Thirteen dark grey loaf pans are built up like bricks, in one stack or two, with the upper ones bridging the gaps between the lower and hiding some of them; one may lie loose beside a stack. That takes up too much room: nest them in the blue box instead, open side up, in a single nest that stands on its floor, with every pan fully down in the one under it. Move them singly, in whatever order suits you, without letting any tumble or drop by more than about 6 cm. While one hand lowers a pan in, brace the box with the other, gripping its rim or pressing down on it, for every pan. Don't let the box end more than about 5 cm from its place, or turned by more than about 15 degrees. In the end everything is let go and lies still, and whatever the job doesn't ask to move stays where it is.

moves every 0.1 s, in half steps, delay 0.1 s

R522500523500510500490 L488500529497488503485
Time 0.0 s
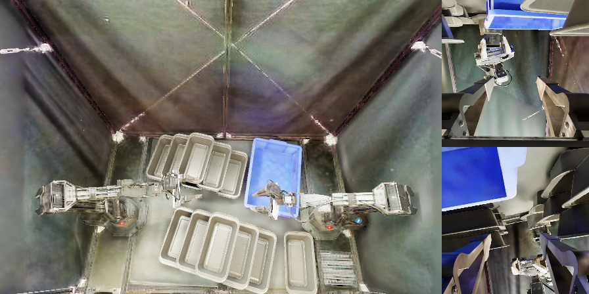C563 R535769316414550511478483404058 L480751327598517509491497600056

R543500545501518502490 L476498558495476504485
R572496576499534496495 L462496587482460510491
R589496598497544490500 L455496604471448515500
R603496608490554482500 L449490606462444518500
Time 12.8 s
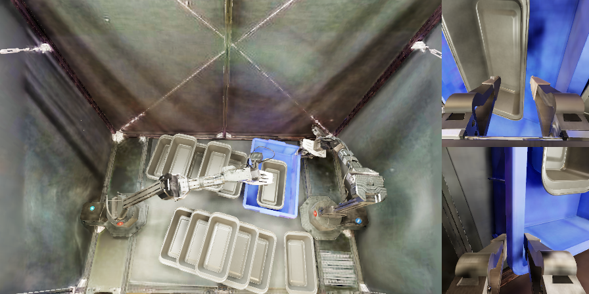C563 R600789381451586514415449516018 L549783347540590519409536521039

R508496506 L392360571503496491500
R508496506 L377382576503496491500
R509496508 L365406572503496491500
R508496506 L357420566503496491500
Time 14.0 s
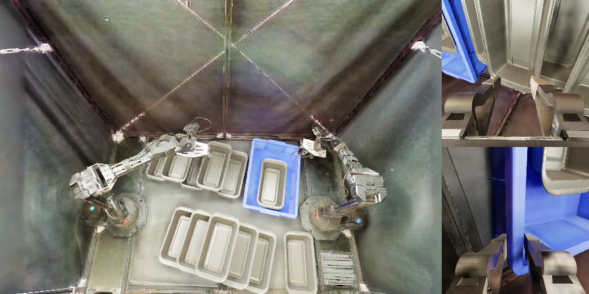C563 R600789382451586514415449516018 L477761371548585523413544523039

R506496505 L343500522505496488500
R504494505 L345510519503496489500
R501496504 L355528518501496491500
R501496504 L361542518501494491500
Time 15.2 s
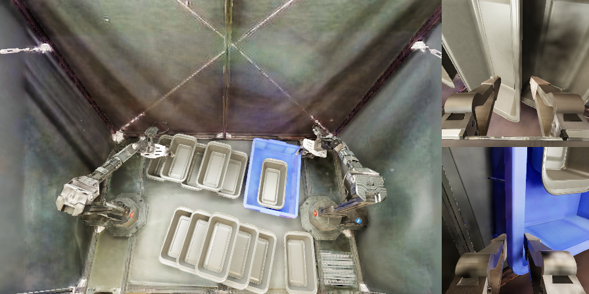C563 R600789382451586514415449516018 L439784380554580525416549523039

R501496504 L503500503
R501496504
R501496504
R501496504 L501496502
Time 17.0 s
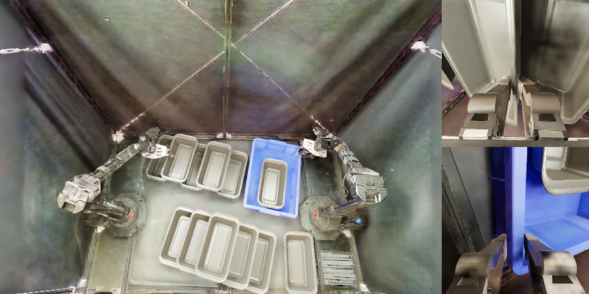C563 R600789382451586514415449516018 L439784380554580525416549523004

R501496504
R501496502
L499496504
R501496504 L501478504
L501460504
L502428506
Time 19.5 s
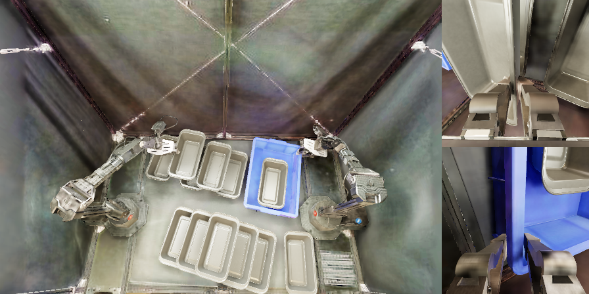C563 R601789382452586515415450516018 L456764375554581525416550521004

L647474469506504498497
L649480468505504496497
L649482468505504496497
L649484468507504496497
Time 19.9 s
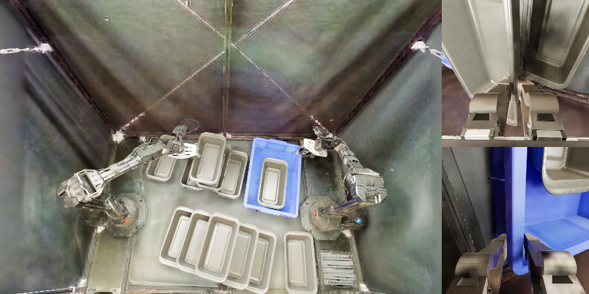C563 R601789382452586515415450516018 L481763369554580524416551520004

L651478465507502496497
L652474463506502494497
L649472462506502494497
L649472460505502494497
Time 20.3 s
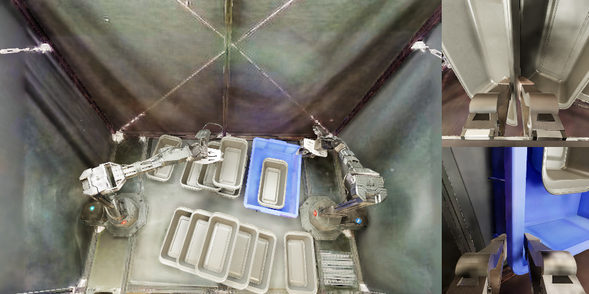C563 R601789382452586515415450516018 L507762362556579525417552520004

L645476461505500494497
L645478461505502494497
L642490460506502494497
L641500462506502492497
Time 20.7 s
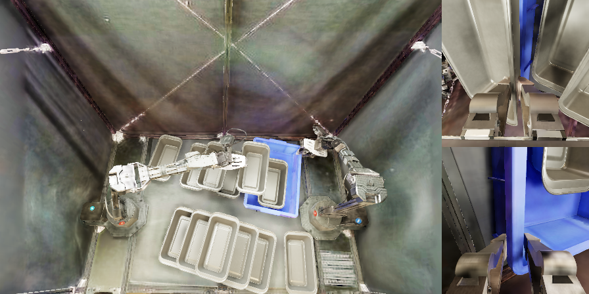C563 R601789382452586515415450516018 L532763356556579525417553519004

L624520467505502494497
L605530475504500492497
L572540488504500492497
L549542495506500492497
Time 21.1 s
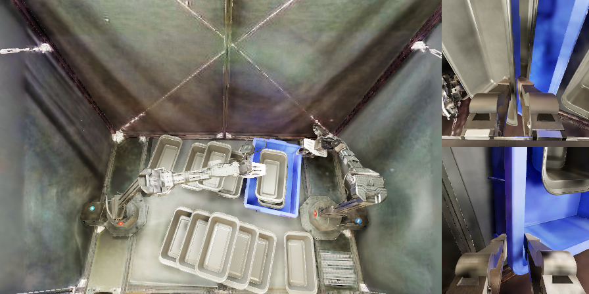C563 R601789382452586515415450516018 L550775351556579525417553520004

L530532501504500492497
L522520504504502492497
L515494502504502492497
L510476499504500492497
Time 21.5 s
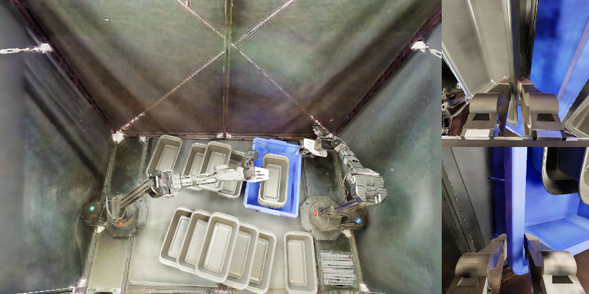C563 R601789382452586515415450516018 L554785351557578525418553520004

L507466502505500494497
L506466498505500494497
L506466500505500494497
L508460498504500492497
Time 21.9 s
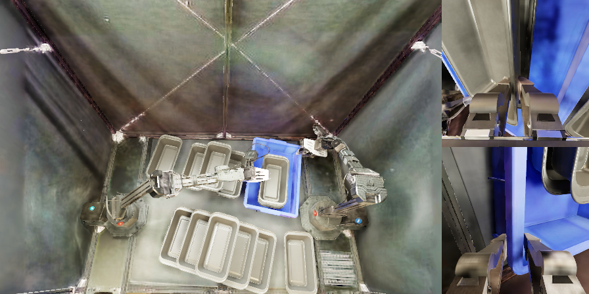C563 R601789382452586515415450516018 L554786351556579525417553520004

L508460498504502492497
L508460498504502492497
L506462498504500492497
L506464498505500494497
L506460498505502494497
L506464498505502494497
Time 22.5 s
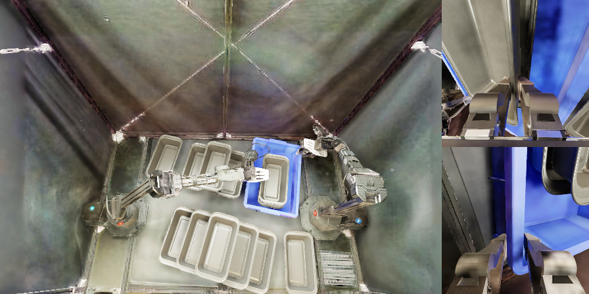C563 R601789382452586515415450516018 L554786351556578526417553520004

L507464496504502492497
L506464498504502492497
L505462496505502494497
L504464499
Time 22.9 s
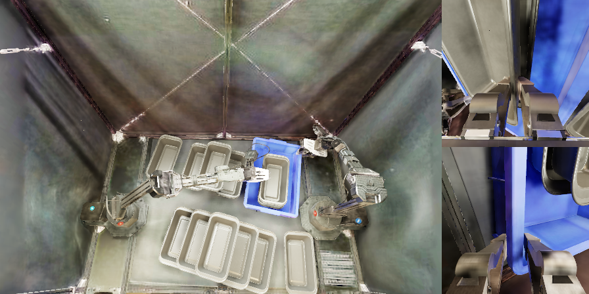C563 R601789382452586515415450516018 L554786351557578526418554520004

L504464499505500494497
L504464499505500494497
L506460498504500492497
L508462498504502492497
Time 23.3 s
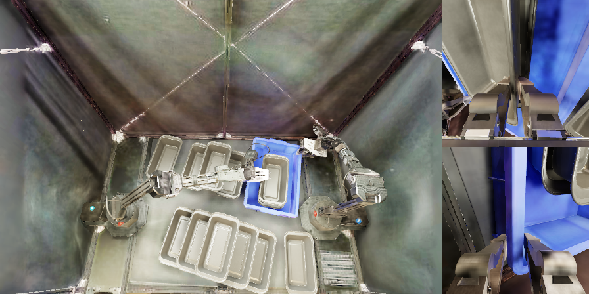C563 R601789382452586515415450516018 L554786351557578526418553520004

L505462496505502494497
L505462496503502495497
L505464494503502495497
L507460496504502492497
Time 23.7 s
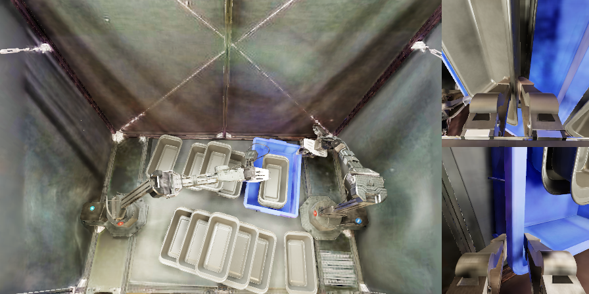C563 R601789382452586515415450516018 L554786351556579525417553519004

L508460498504502492497
L506460500505500494497
L504464501505500494497
L506462500505502494497
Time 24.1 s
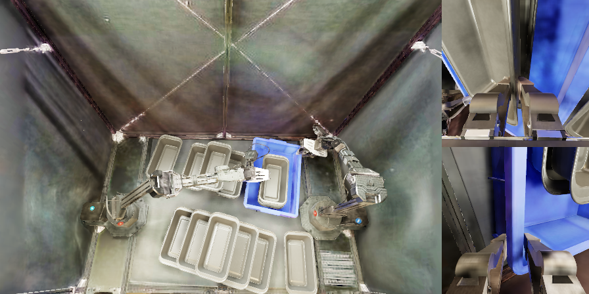C563 R601789382452586515415450516018 L554786351556579526417553520004

L508460500504502492497
L506462498504500492497
L508462498504502492497
L506462498505502494497
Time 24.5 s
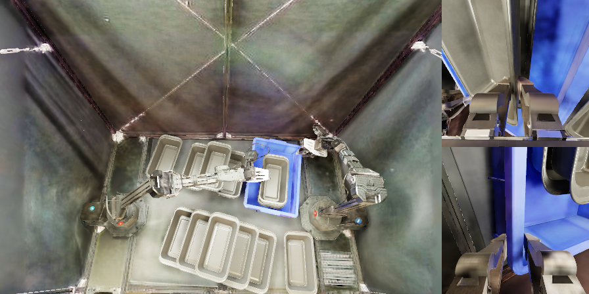C563 R601789382452586515415450516018 L554786351557578525418553520004

L504462499505500494497
L506460500505500494497
L505462496505502494497
L507458496504502492497
L508460498504500492497
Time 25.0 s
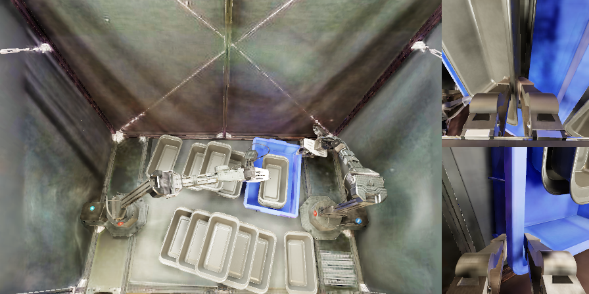C563 R601789382452586515415450516018 L554786351556579526417553520004

L508472493504502492497
L508484491504502492497
L505486490505502494497
L503482491
L504474492
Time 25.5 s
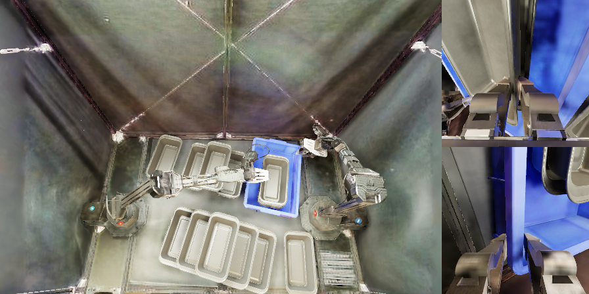C563 R601789382452586515415450516018 L554788351557578526418554520004

L505472494
L505474494
L504474492
L505470494
L505468494503500495497
L505468494
L505468494503502495497
L505468494505502494497
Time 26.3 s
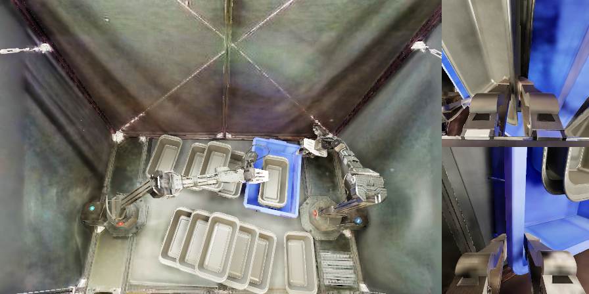C563 R601789382452586515415450516018 L554788351557578526418554520004

L505468496505502494497
L505468494505502494497
L495446497503500495539
L485424498503500495539
L458398507503502495529
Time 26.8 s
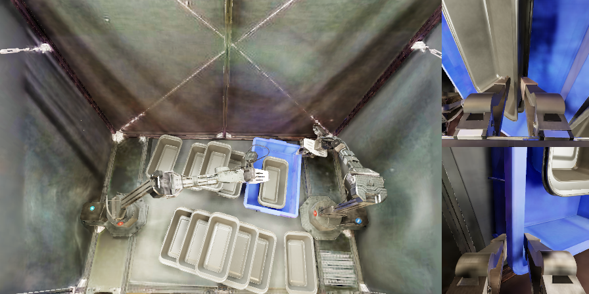C563 R601789382452586515415450516018 L553788351557578526418553519022

L434380517505502494510
L401388527505500494500
L374400539505500494500
L358414540503502497500
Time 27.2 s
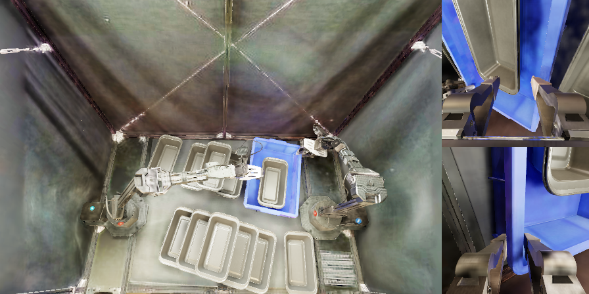C563 R601789382452586515415450516018 L539774353557579525418553521041

L351428538501504497500
L349442533502504499500
L348454529
L346468523502500499500
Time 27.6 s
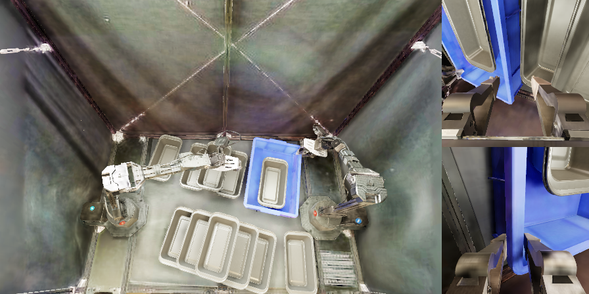C563 R601789382452586515415450516018 L513767359556579523418552523041

L345480526501500502500
L353504527
L362526529
L395548527
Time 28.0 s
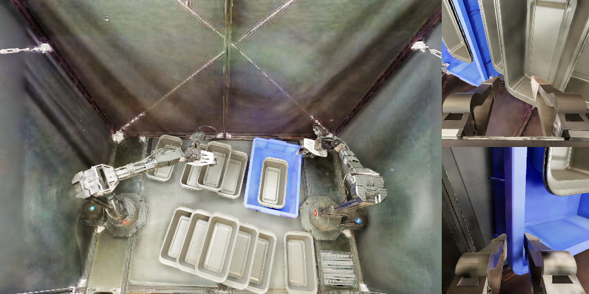C563 R601789382452586515415450516018 L490766363555580522417551524041

L426560523
L472562519
L503560516
L521554514
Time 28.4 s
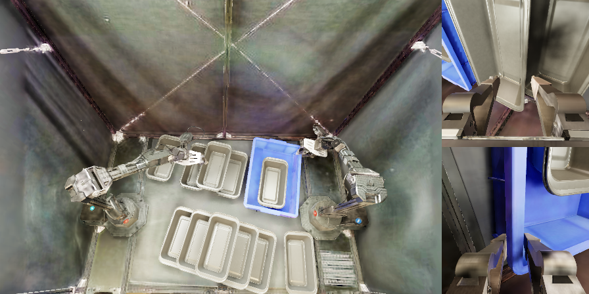C563 R601789382452586515415450516018 L480777368556580523417551523041

L526550511
L518530505
L513508500
L508492500
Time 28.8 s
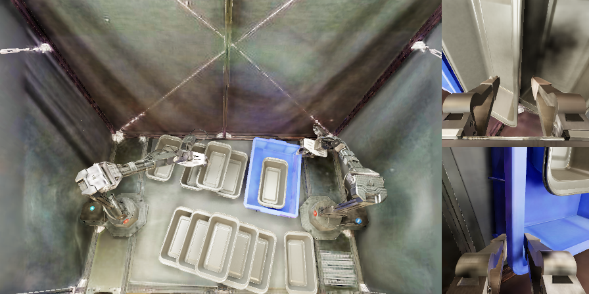C563 R601789382452586515415450516018 L483785369555580522417551522041

L508492498
L506492498
L508492498
L508490498
L506492498
L504494499
L504494499
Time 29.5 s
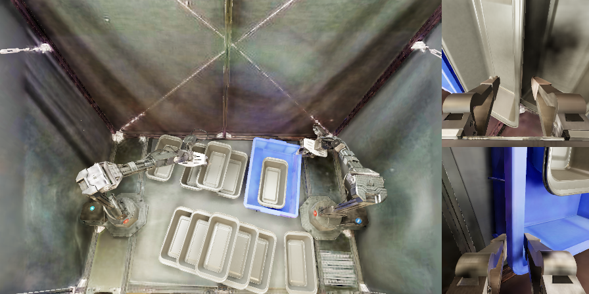C563 R601789382452586515415450516018 L483784369555580523417551523041

L504494499
L504492499
L504494501
L504494499
L504494499
L503492501
L504494499
L502494499
L502494499
L503494501502502499460
L504494499502502499460
L504494499502502499472
L502494499502502499492
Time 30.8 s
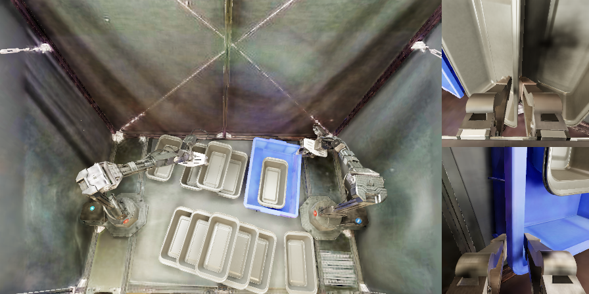C563 R601789382452586515415450516018 L483784369555580522417551523004

L503494501
L504494499
L502494499
L502476499
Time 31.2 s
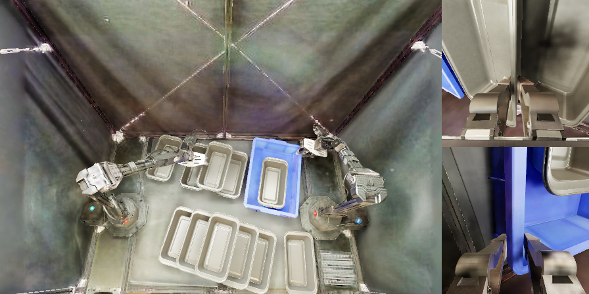C563 R601789382452586515415450516018 L483784369555580522417551523004

L502458499
L503424501
L505396503
L503426503
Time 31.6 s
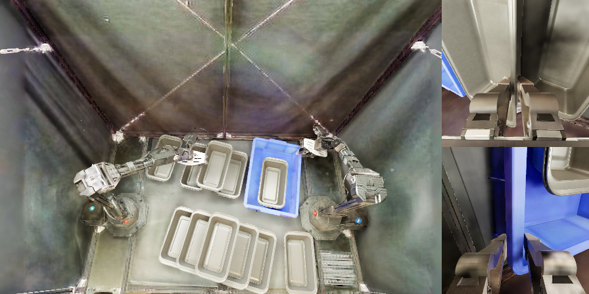C563 R601789382452586515415450516018 L483777369554581521416550523004

L503468503
L501490504
L503492501
L503490501
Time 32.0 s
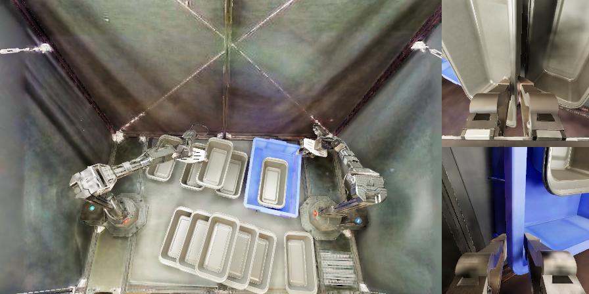C563 R601789382452586515415450516018 L483773369555581522417550523004

L501492502
L500492500
L501492502
L501492502
L500492500
L500492500
L500494500
L500492500
L500492500
L500490500
L500492500
L500494500
L531482492
L563470487
L608458477
L635452475
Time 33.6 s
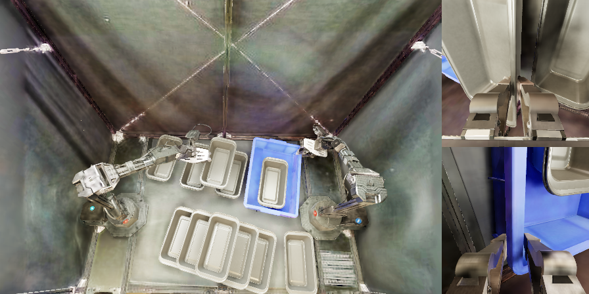C563 R601789382452586515415450516018 L492771368555581522417551522004

L649452468503502497497
L654450464505500494497
L656458455505498494497
L655464452505498494497
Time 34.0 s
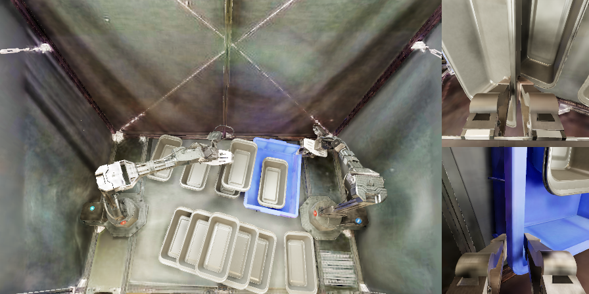C563 R601789382452586515415450516018 L519766361555580523417552521004

L650480449505498494497
L647494448505498494497
L627514456505498494497
L606528469505500494497
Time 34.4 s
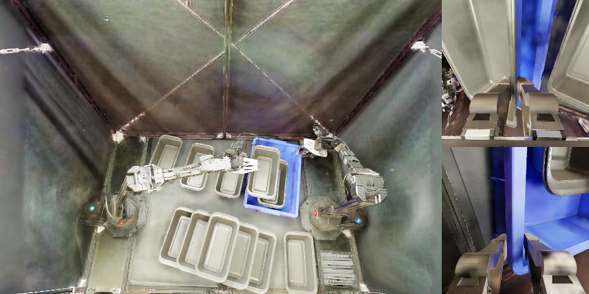C563 R601789382452586515415450516018 L541768353555580524417552519004

L570538489505500494497
L544542501503500495497
L528534508502498493497
L519524509504498492497
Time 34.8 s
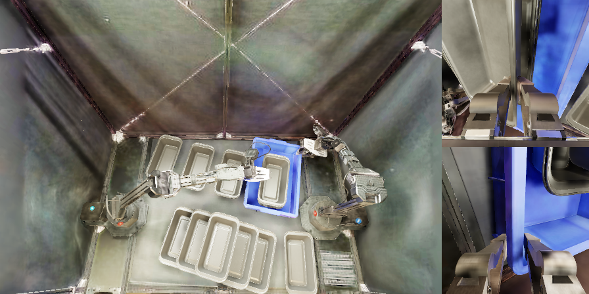C563 R601789382452586515415450516018 L553782349555580523416551520004

L513498508504500492497
L506486506503500495497
L502476506
L501472504
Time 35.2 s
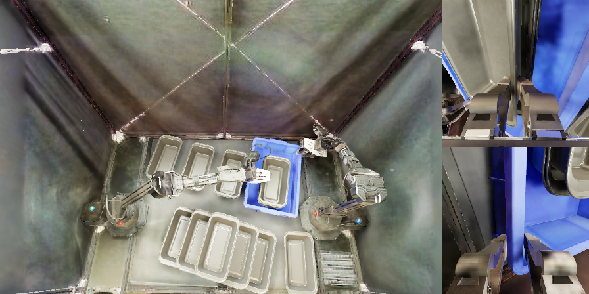C563 R601789382452586515415450516018 L555787350555580524417552520004

L501470504503500495497
L502468506503500495497
L502470506503498495497
L502468506503498495497
L502468506503500495497
L502470506
L500472506
L500470506
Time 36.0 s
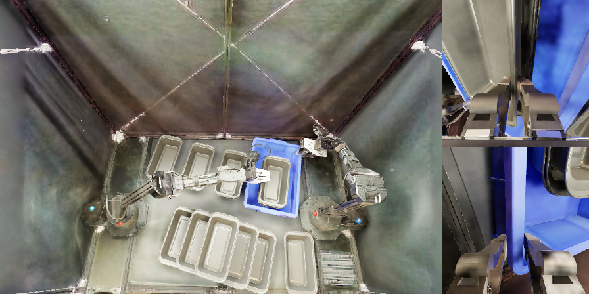C563 R601789382452586515415450516018 L555787350556580524417552520004

L502470506503500495497
L502468506503500495497
L502472506
L502468506505500494497
L502472506505500494497
L500472508
L500470506
L500472506
L500470506
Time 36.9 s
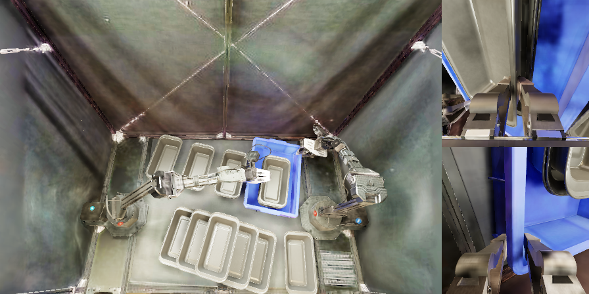C563 R601789382452586515415450516018 L555787350556579524417552520004

L500468506
L486452509501498497539
L474432512503498497539
L447410519503498495529
L427400527503500495510
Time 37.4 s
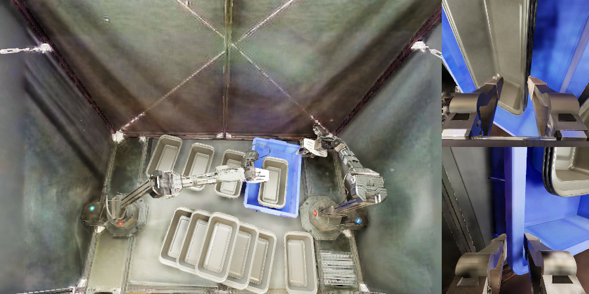C563 R601789382452586515415450516018 L551782350556580524417552520040

L396418543
L374436554
L361458558
L356470556
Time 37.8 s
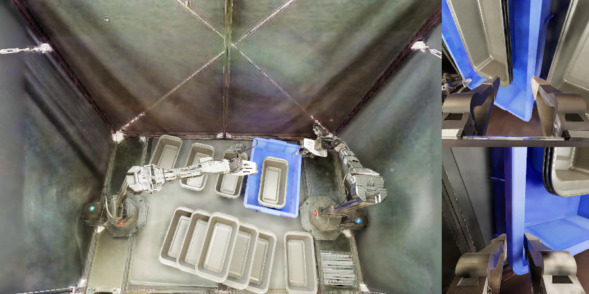C563 R601789382452586515415450516018 L532772357556579524418552521041

L352484550
L352488549
L349494545502500499500
L348498543
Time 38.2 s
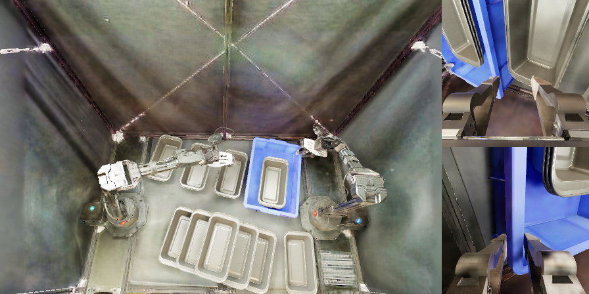C563 R601789382452586515415450516018 L507771366557579524418552523041

L348498537500502500500
L347498533500502500500
L344500530
L346502523498500501500
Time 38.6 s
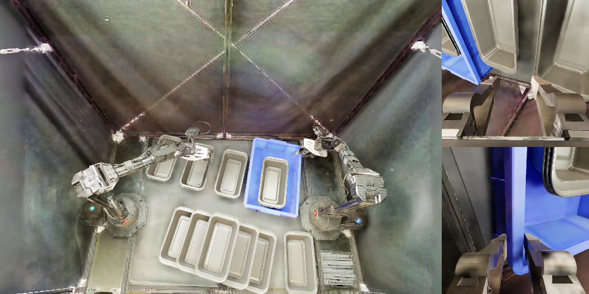C563 R601789382452586515415450516018 L484770372557578524419552526041

L345504519
L346506517496496499500
L347512512496492499500
L348516510496490499500
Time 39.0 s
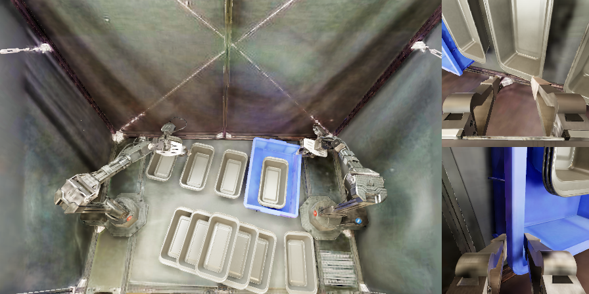C563 R601789382452586515415450516018 L453769377557578526418551528041

L350532509496492501500
L352540511496494499500
L363562511496494499500
L375574516495494497500
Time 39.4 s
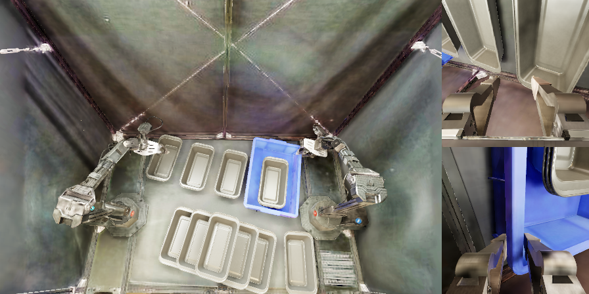C563 R601789382452586515415450516018 L427774381555578529417549527041

L409586516492496496500
L434588517492496496500
L481582512492498496500
L511576513492498496500
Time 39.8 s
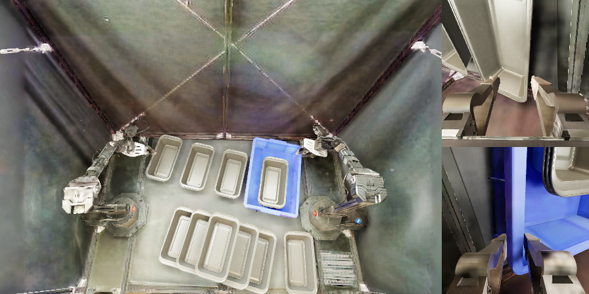C563 R601789382452586515415450516018 L413788386555578529417549526041

L528564510492498496500
L537558505495500497500
L529538497495500497500
L517522493
